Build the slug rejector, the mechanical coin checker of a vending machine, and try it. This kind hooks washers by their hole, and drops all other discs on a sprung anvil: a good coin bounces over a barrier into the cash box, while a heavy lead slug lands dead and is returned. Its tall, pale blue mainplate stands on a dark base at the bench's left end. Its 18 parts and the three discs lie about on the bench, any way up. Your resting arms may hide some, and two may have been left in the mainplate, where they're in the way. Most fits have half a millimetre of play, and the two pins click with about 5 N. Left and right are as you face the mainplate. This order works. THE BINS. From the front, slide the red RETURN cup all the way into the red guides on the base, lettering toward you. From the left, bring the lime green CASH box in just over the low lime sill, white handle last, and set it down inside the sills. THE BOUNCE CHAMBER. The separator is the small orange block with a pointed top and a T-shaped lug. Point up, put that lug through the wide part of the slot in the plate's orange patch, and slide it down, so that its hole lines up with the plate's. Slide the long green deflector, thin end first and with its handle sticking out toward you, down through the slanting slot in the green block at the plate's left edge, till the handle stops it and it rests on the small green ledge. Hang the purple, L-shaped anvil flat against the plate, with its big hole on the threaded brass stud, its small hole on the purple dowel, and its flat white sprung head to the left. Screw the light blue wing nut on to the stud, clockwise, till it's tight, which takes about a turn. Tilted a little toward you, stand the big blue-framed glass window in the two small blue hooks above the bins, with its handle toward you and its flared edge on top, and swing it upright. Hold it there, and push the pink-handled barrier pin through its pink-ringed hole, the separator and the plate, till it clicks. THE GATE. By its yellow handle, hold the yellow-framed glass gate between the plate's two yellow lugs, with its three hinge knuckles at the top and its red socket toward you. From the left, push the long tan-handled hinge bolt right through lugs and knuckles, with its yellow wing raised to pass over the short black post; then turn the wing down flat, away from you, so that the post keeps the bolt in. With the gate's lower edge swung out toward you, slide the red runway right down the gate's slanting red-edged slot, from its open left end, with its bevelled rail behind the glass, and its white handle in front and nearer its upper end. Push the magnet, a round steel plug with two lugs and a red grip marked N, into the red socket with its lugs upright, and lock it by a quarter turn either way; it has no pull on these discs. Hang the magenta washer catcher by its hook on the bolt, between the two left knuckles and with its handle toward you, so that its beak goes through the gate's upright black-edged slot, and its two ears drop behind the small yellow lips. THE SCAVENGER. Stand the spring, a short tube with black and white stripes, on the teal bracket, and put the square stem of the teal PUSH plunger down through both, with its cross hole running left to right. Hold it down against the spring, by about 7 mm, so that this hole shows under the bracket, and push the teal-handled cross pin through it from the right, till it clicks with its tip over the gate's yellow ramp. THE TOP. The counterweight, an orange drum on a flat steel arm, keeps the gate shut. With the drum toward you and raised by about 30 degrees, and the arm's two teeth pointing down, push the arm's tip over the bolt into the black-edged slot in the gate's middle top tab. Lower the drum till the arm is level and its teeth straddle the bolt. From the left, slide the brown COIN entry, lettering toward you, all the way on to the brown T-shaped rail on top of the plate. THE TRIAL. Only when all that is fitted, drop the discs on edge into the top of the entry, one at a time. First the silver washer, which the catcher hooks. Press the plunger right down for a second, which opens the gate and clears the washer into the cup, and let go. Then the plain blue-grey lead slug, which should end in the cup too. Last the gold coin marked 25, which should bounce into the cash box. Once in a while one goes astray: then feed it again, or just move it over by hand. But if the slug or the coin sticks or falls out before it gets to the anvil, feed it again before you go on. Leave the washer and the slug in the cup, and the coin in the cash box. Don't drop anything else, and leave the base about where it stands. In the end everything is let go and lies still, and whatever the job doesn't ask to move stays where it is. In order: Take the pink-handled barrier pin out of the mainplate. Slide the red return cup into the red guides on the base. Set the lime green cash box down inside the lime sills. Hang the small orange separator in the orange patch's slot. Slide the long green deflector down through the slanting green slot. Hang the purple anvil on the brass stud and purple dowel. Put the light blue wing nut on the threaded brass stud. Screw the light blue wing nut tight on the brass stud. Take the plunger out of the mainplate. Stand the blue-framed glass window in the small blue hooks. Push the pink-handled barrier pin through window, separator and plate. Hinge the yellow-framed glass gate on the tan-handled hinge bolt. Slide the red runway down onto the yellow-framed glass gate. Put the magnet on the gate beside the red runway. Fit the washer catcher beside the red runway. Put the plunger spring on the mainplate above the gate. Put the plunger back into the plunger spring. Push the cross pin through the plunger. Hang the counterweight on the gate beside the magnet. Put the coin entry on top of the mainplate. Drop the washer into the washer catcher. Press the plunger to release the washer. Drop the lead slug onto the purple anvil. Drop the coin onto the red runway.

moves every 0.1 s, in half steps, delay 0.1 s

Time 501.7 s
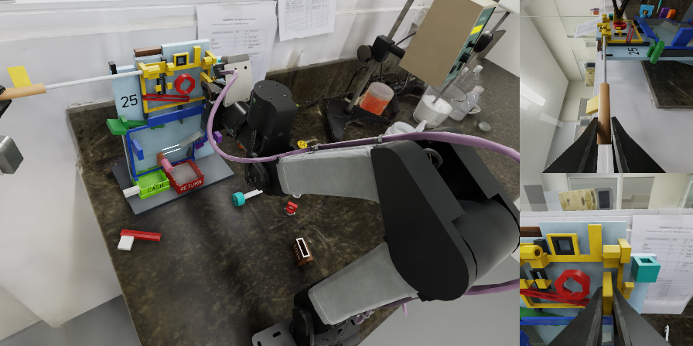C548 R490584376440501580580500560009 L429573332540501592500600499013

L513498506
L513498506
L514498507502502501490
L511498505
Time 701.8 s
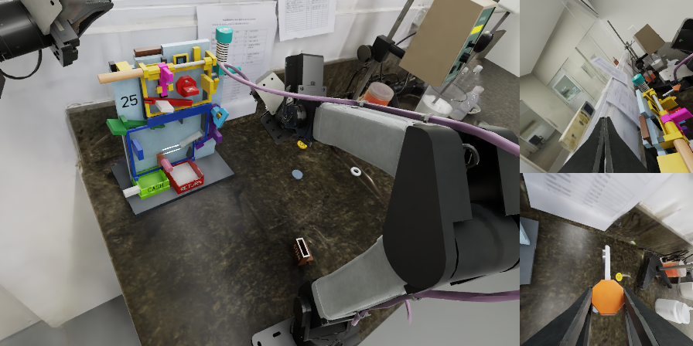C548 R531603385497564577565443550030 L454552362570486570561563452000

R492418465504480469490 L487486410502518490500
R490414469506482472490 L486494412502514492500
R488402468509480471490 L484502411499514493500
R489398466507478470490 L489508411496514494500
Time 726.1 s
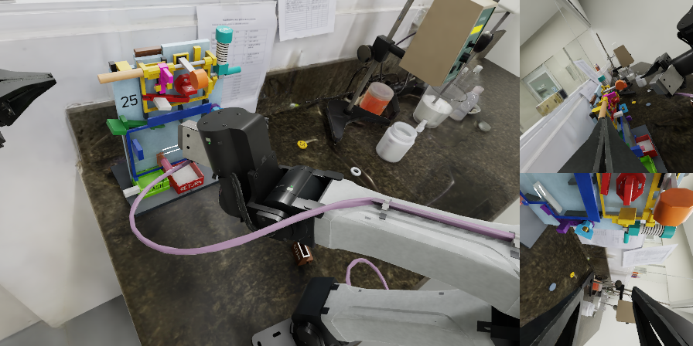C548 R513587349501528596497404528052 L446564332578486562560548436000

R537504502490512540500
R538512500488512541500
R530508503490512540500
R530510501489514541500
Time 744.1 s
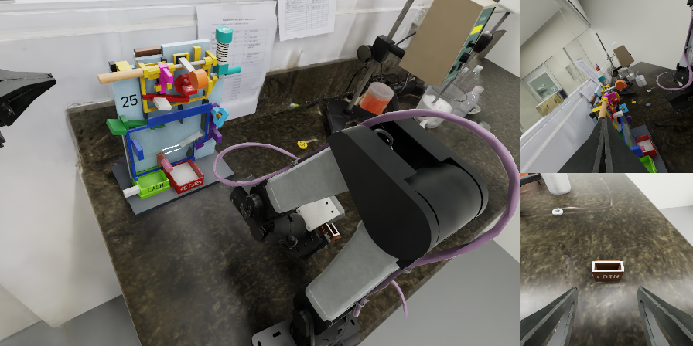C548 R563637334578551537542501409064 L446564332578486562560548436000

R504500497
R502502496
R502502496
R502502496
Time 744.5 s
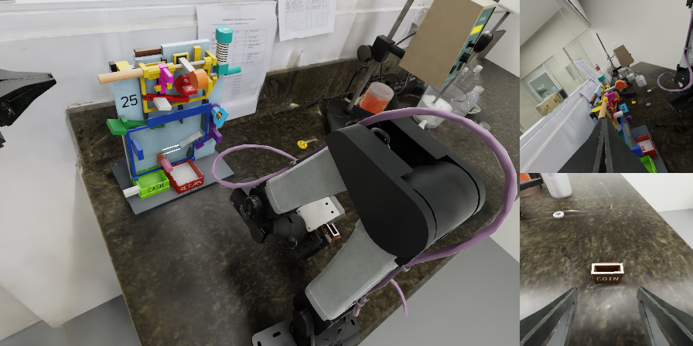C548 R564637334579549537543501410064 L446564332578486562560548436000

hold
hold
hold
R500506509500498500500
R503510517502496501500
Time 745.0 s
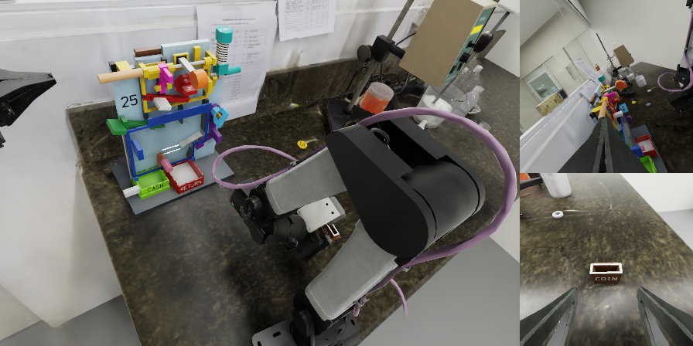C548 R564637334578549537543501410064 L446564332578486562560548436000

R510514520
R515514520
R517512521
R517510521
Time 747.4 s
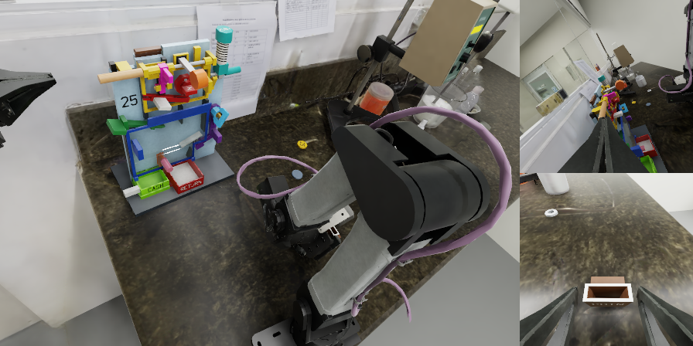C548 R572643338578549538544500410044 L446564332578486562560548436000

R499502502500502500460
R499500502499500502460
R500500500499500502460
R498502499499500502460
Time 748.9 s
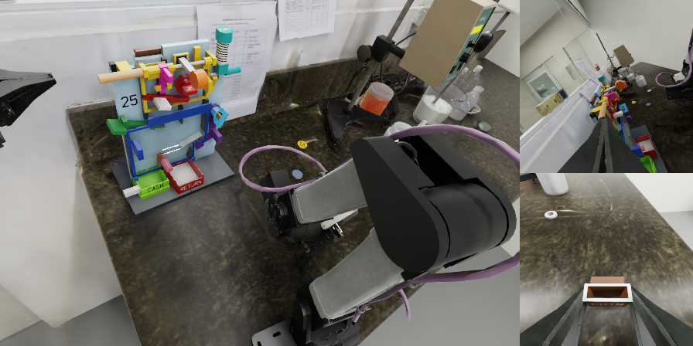C548 R572637337578551537544497410044 L446564332578486562560548436000

R489422486488480492490
R478408485488472492490
R474402485486468491490
R468394487486464491490
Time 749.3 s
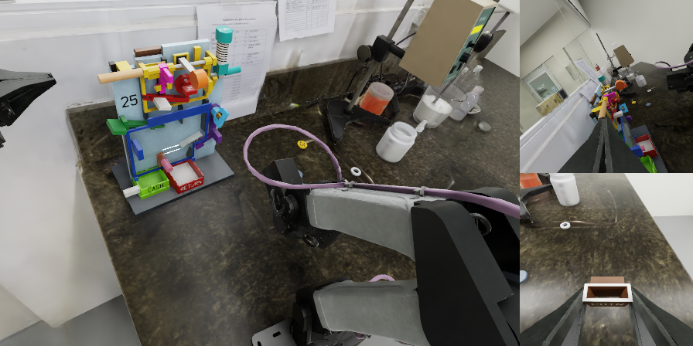C548 R569623336573551546554499416044 L446564332578486562560548436000

R465390486487462490490
R457384489491458491490
R449380491493456492490
R443380495494454493490
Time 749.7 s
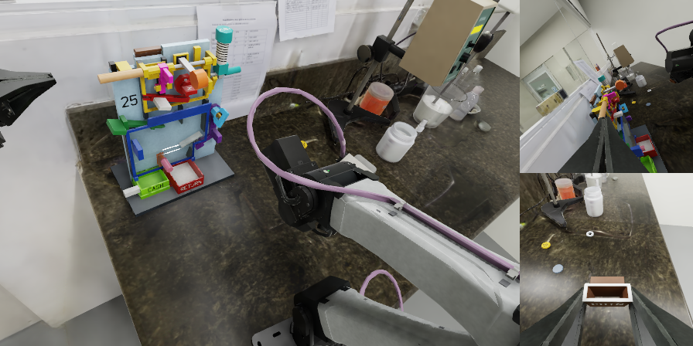C548 R561604336561551560571500429044 L446564332578486562560548436000

R435380498495452491490
R427386501497450492490
R420390505498450495490
R413396508500450496490
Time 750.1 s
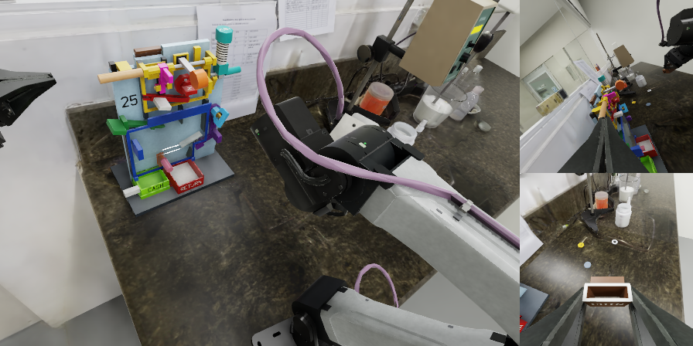C548 R549584336542551575587501451044 L446564332578486562560548436000

R407402510502448496490
R397410513502446496490
R389414514504446500490
R394426514504450500490
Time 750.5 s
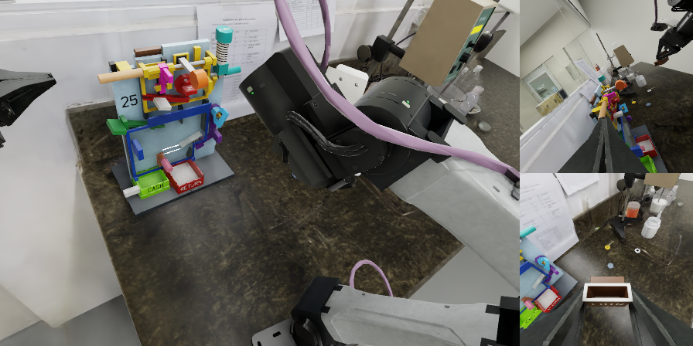C548 R534569338521551584597501476044 L446564332578486562560548436000

R398436514505454503490
R405444515507458503490
R400446515508460506490
R398444516509460509490
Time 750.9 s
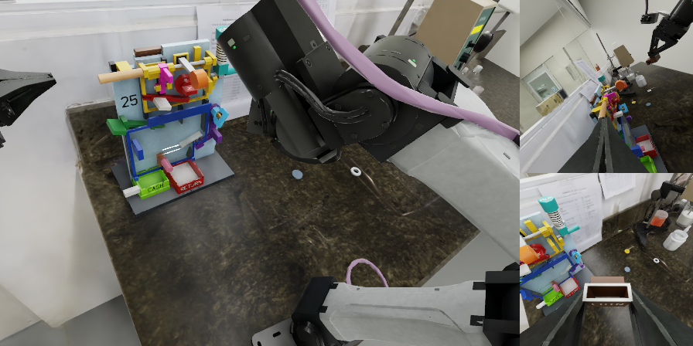C548 R518563340502552585600498499044 L446564332578486562560548436000

R395442517510460511490
R391446515510460511490
R388448514512458512490
R385448515511458514490
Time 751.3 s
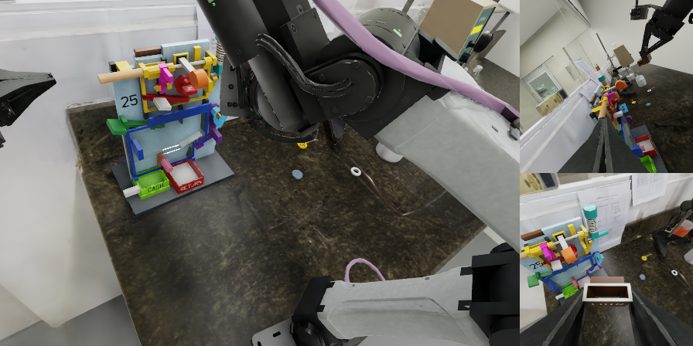C548 R506559341488552585599498515044 L446564332578486562560548436000

R384452516511458514490
R382452516511458514490
R382452516513458515490
R411454511512470517490
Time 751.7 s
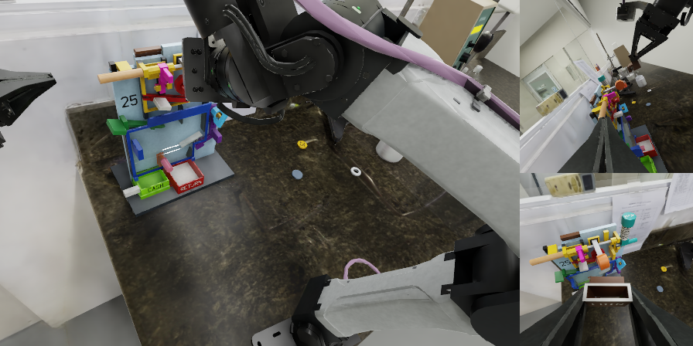C548 R492558344472553580594499533044 L446564332578486562560548436000

R408456512512470517490
R403458514512470517490
R393458516512466517490
R387464520512466517490
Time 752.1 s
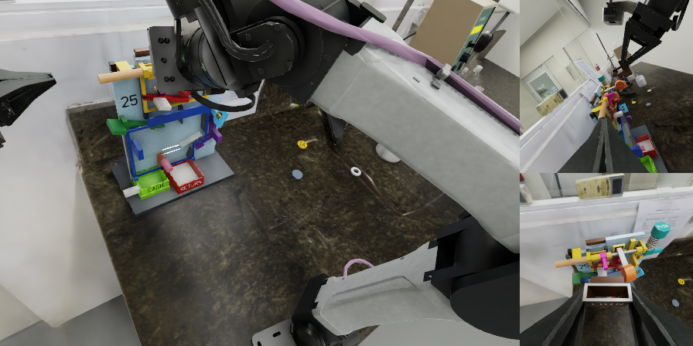C548 R480558345462553576589500545044 L446564332578486562560548436000

R391464520512468517490
R400462520514470518490
R417468521514476518490
R434472522513482519490
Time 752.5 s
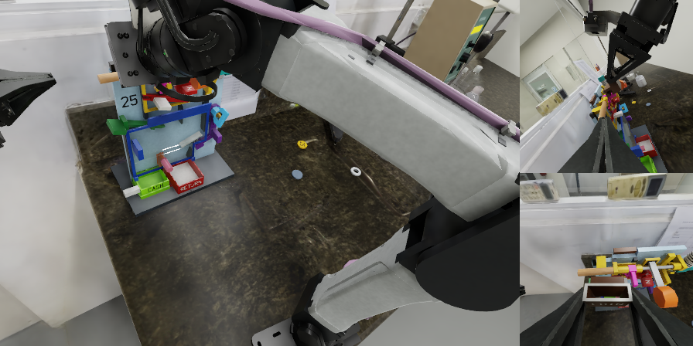C548 R467561347451553569582500557044 L446564332578486562560548436000

R447474524513488519490
R460470519512492517490
R470480517511494514490
R480488515510496511490
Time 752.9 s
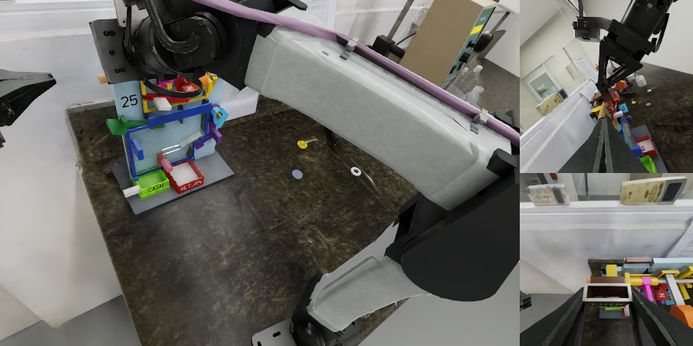C548 R463561349447551568579502561044 L446564332578486562560548436000

R483492517508498511490
R486494516509500509490
R486488516508500511490
R486490516509500509490
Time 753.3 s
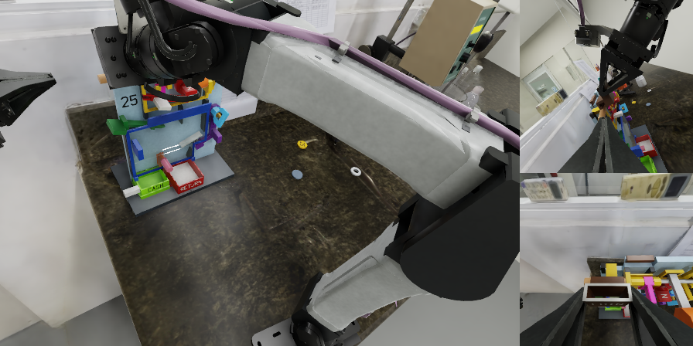C548 R463564350448552567580501560044 L446564332578486562560548436000

R488488516509500509490
R487486514508498511490
R485482513508498511490
R486482511508498511490
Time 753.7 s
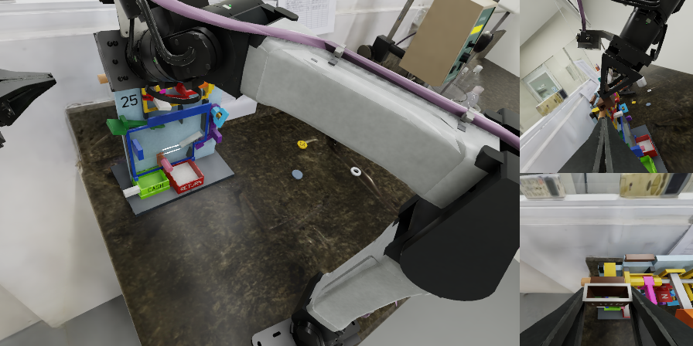C548 R463565351448552568580502560044 L446564332578486562560548436000

R487482509509498509490
R487482509509498509490
R488482507507498508490
R488482507507500508490
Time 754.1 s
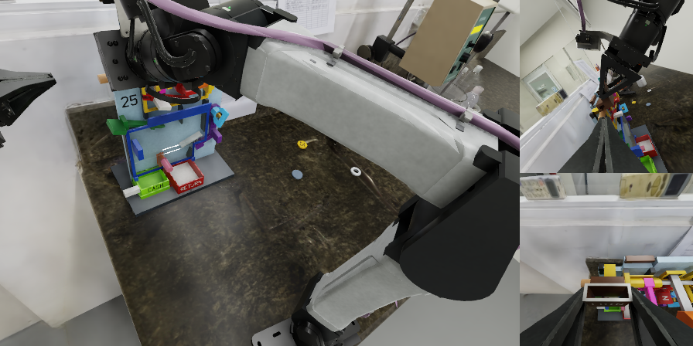C548 R463565351447551568580501561044 L446564332578486562560548436000

R490482507506500507490
R491486505504500506490
R495492502
R497498501
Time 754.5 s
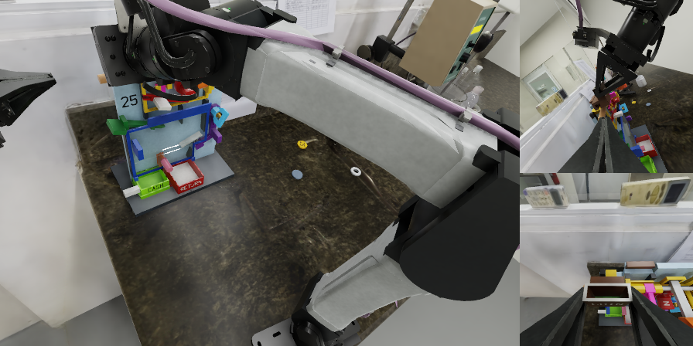C548 R462562352446548569579502561044 L446564332578486562560548436000

hold
hold
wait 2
R490502511
R484502519501498498490
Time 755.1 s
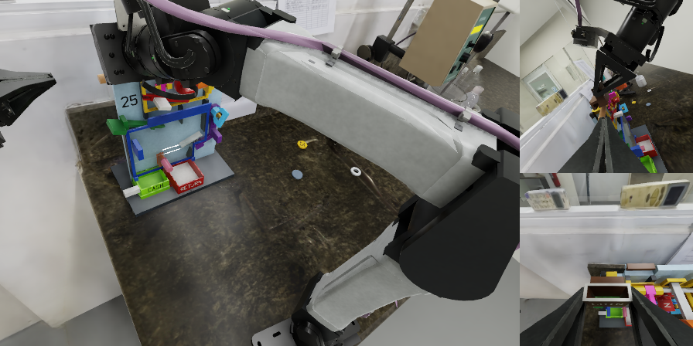C548 R461563352446548569579502561044 L446564332578486562560548436000

R484498521
R484486519
R488484516
R487484518
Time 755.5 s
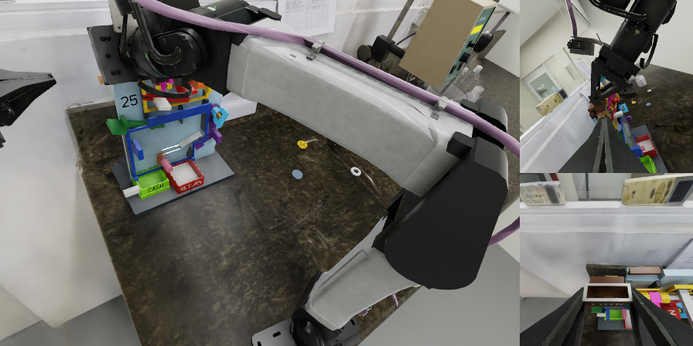C548 R460565354447550568579501561044 L446564332578486562560548436000

R484484521
R481484526
R478484532504502506490
R476484533506502507490
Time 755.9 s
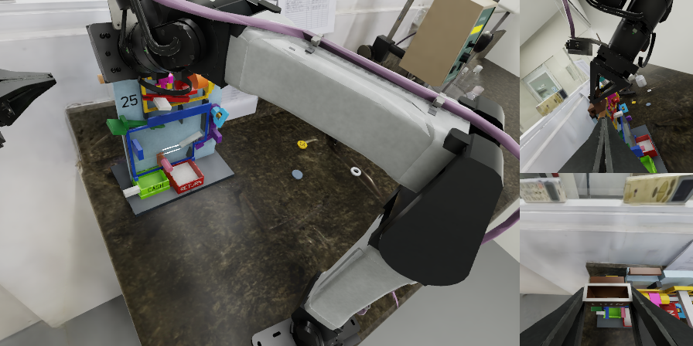C548 R459564355447552567578500562044 L446564332578486562560548436000

R476486533507504508490
R478486532507504510490
R478486532508504511490
R478486532508504511490
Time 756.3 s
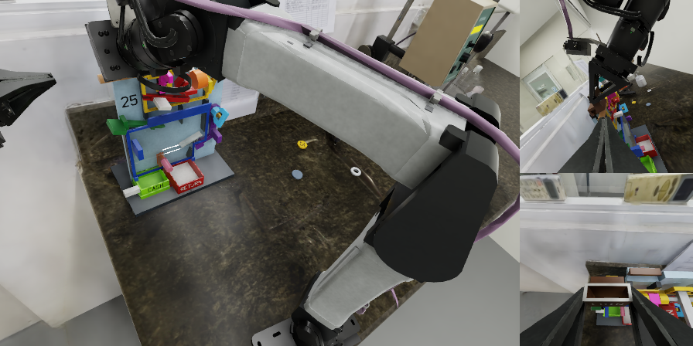C548 R459564355448553567578500562044 L446564332578486562560548436000

R478486532508504511490
R478486532508504511490
R478486532508504511490
R478486532508504511490
R488486521507506512490
R498488510507506512490
R504490500507506512490
R509490491507506510490
R509482491506504507490
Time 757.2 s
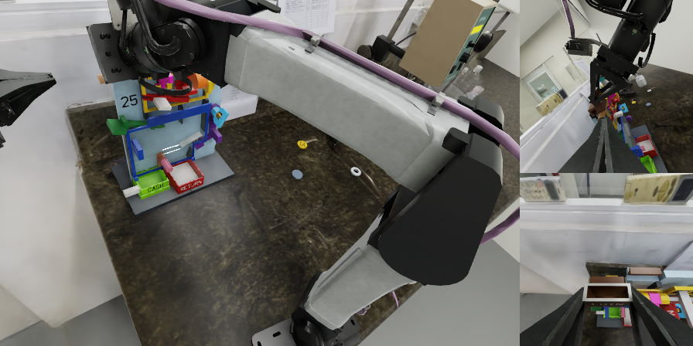C548 R460565355446550568579501562044 L446564332578486562560548436000

R511476494503506504490
R508472497503504504490
R504466500503504504490
R499464506502502505490
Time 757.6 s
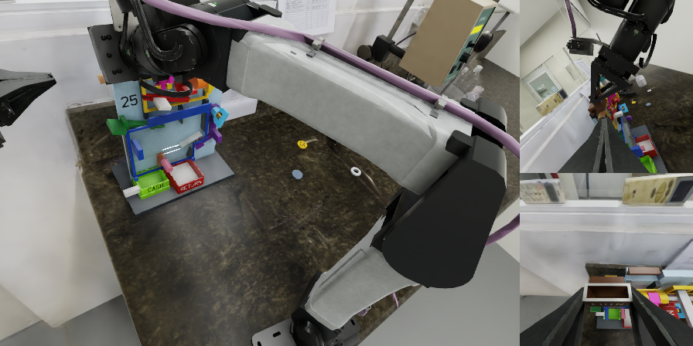C548 R460564355447550568579500561044 L446564332578486562560548436000

R494468513502502505490
R492482518
R489494519
R491496520
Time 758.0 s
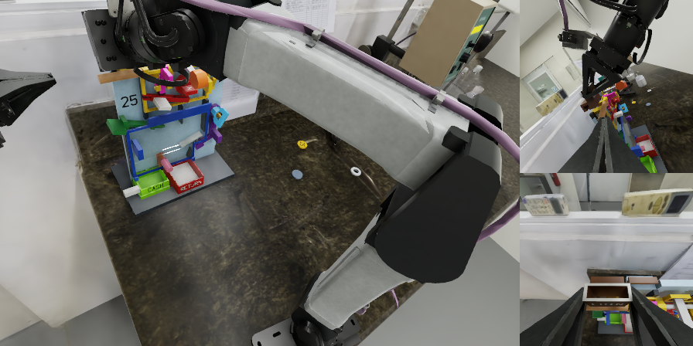C548 R458561357446548569579501561044 L446564332578486562560548436000

R494494517
R495490511
R497488507503500504490
R497490507
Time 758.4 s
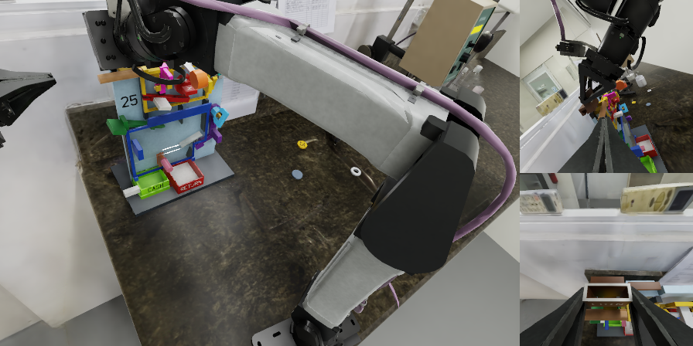C548 R457563359447549569580501560044 L446564332578486562560548436000

R499494506
R502500505
R503506504
R504504500
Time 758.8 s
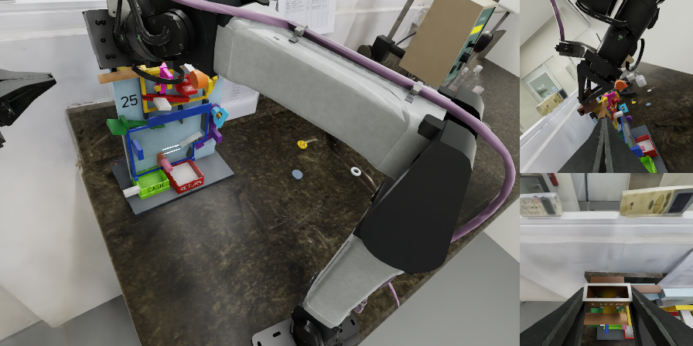C548 R457564360447548569580501560044 L446564332578486562560548436000

R503496499
R503492499
R504490500
R505490498
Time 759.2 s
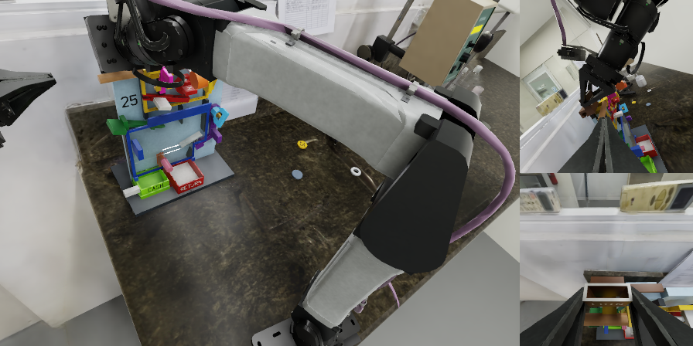C548 R457564360447548569580501560044 L446564332578486562560548436000

R505492498
R504490497
R504490497
R504490497
R505490498
R504492497
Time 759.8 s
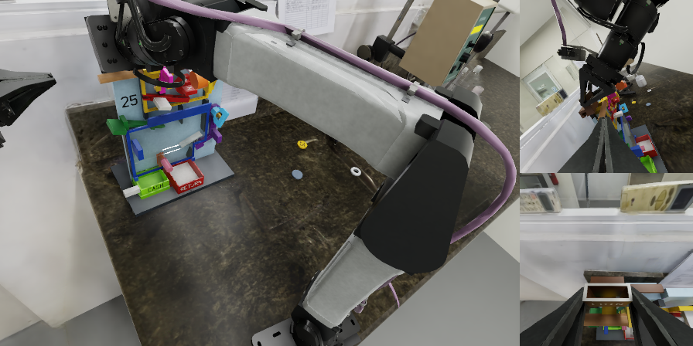C548 R457564360446548569579502561044 L446564332578486562560548436000

R503496499
hold
hold
hold
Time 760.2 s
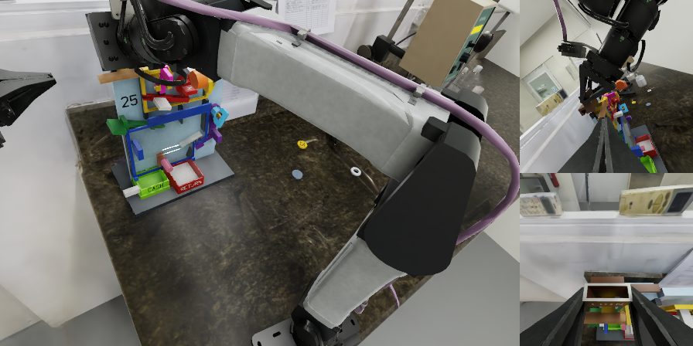C548 R457563360446547570579502561044 L446564332578486562560548436000

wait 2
R502504501
R505506503
R505504503
R504498502
R503494499
R503494499
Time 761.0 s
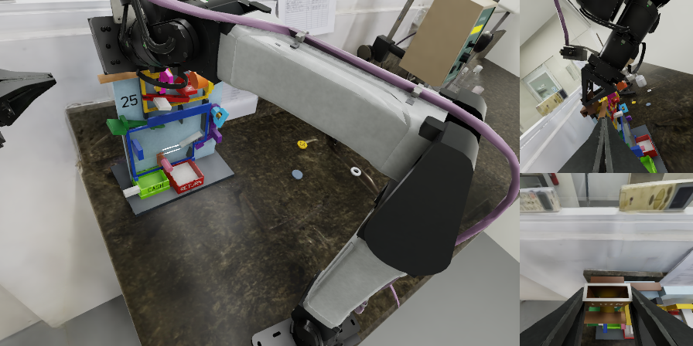C548 R458564360446548569579502561044 L446564332578486562560548436000

R503494499
R503494499
R502496501
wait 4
R501504503
R503506504
R503510504499500497490
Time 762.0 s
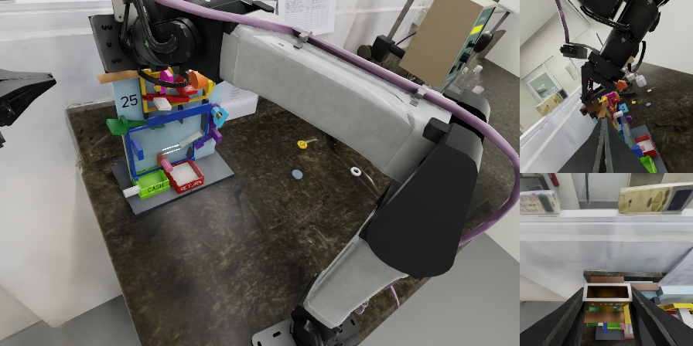C548 R458564360446547570579502561044 L446564332578486562560548436000

R501512503
R503514499497500496490
R504516497496500494490
R504518495496500494490
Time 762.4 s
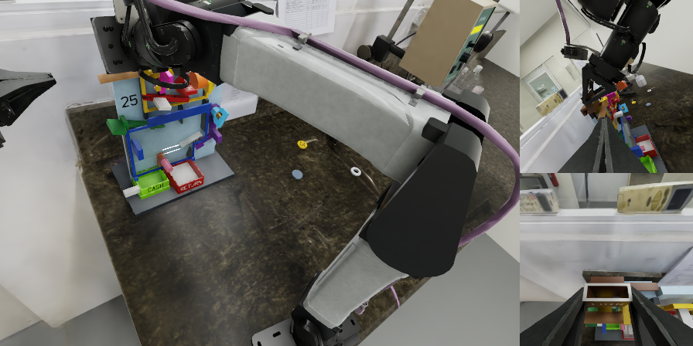C548 R458564361446547570580502561044 L446564332578486562560548436000

R506518496496500494490
R505518498496500494490
R505516498496500494490
R504514500495500496490
R504512502
R504512502
R503510504
R505510504
R505510503497500496490
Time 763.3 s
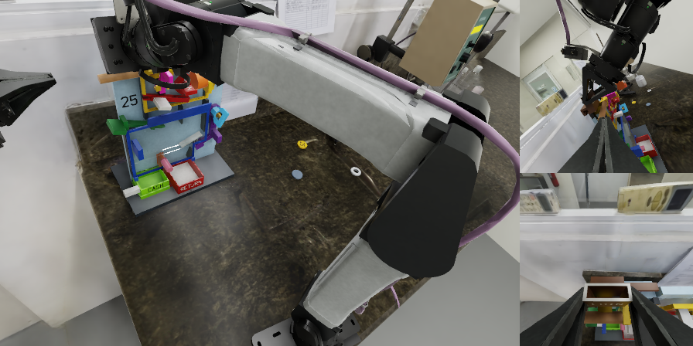C548 R458564360446547569579502561044 L446564332578486562560548436000

R505508503
R508506502
R509504504499502497490
R509502504
R508502506
R508502506
R509502504
R509502504
R509502504
R509502504
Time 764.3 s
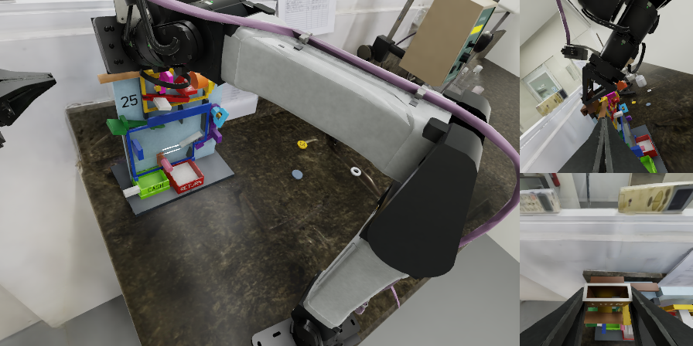C548 R458564361445547569579502561044 L446564332578486562560548436000

R509502504
R509502504
R509502504
R509502504
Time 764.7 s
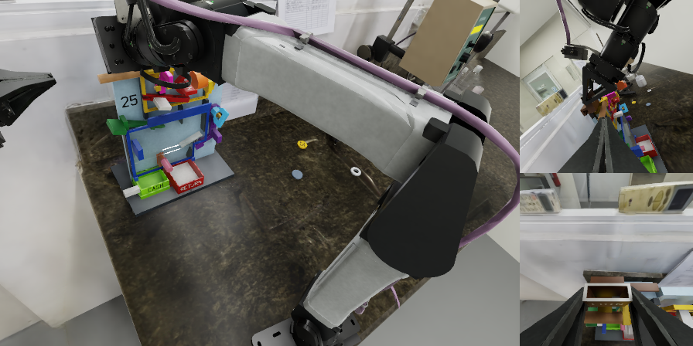C548 R458564361445547569579502562044 L446564332578486562560548436000

R509502504
R507502503
R507502503
R506502505
R506502505
hold
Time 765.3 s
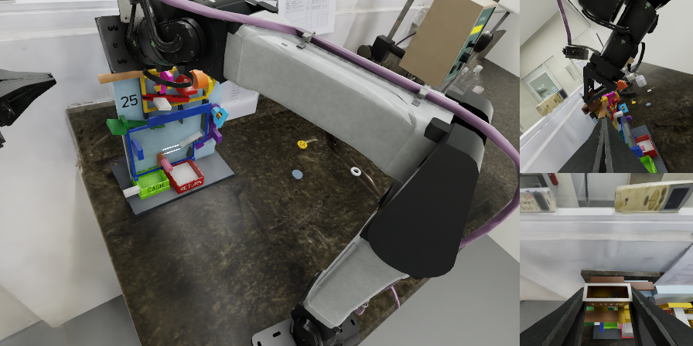C548 R462564363449548571581500558044 L446564332578486562560548436000

R484500488499494502490
R482502487499494502490
R484502488499494502490
R485500491499494502490
R486500491
R486500491
R488500492
R488500492
R488500492
R493502497
R499502502500498500490
R506502507
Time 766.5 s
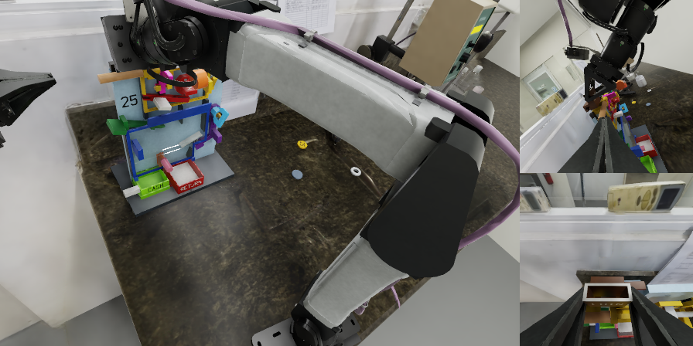C548 R461564363449548571581500559044 L446564332578486562560548436000

R511502510501500498490
R516502514
R517502517
R520502518501504498490
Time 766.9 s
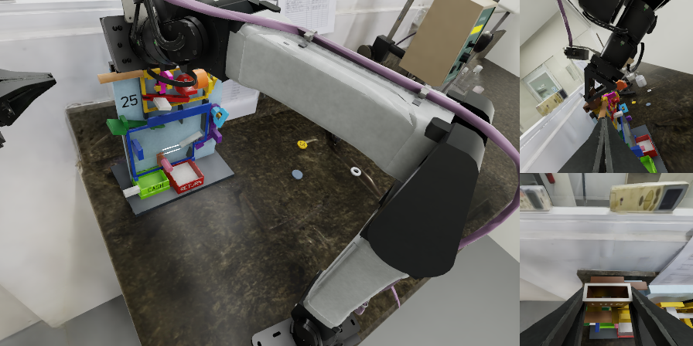C548 R461564362448548570580499560044 L446564332578486562560548436000

R526502521
R529502523502506496490
R527502522502508496490
R531502523502508496490
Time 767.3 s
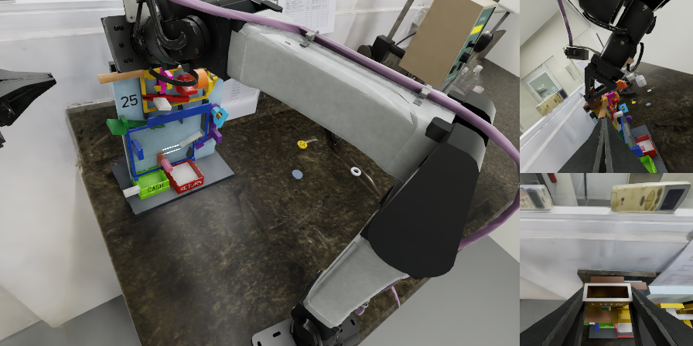C548 R461564363447549570579499561044 L446564332578486562560548436000

R532502526501508498490
R534502527501508498490
R534502527501508498490
R532502526501508498490
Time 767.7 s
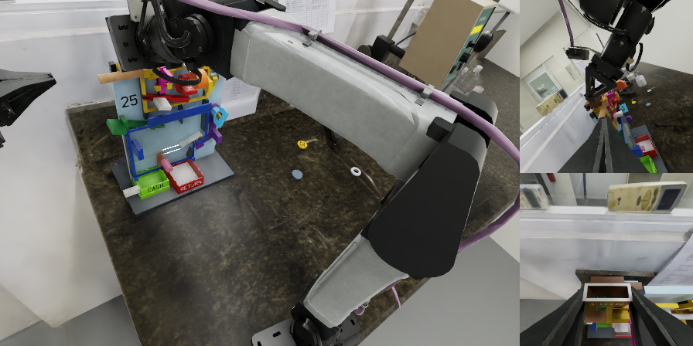C548 R463564364448549570580499561044 L446564332578486562560548436000

R533502524501508498490
R533502524501508498490
R532502526501506498490
R533502524503506499490
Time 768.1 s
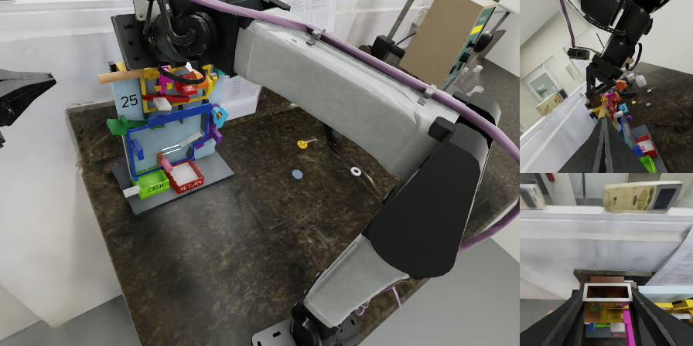C548 R464564365448549570580499560044 L446564332578486562560548436000

R533502524503506499490
R533502524503508499490
R531502523503506499490
R527502522503506499490
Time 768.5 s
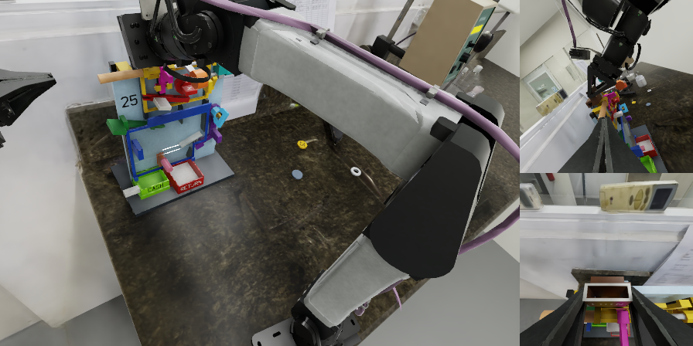C548 R465564366448549570580499561044 L446564332578486562560548436000

R527502522503508499490
R525504518503508499490
R525502518503508499490
R525502518503508499490
R525502518503508499490
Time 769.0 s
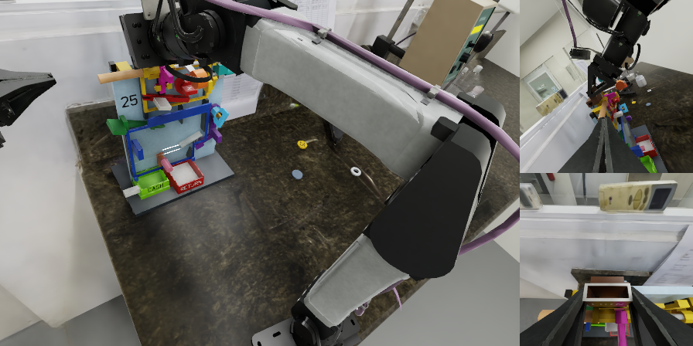C548 R466564366448549570580499561044 L446564332578486562560548436000

R523504517503508499490
R516502512501506498490
R513502510
R513502510
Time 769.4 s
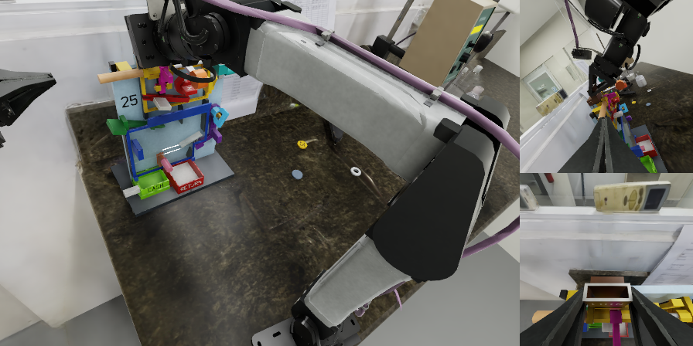C548 R467564367448549570580499560044 L446564332578486562560548436000

R511502510
R511502510502506496490
R511502510502506496490
R511502510
R511502510
R509502509502504496530
